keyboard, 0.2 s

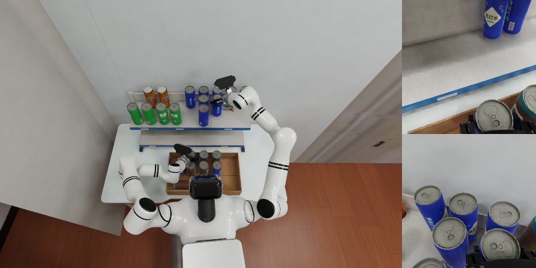R 93 881 737, -22 77 60, 94 0 34, 56. L -64 1187 551, 20 77 61, 95 0 -31, 61. Camera 1319, 0 86 51, 100 0 0

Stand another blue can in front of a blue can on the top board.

R> x42 L> f2 w1
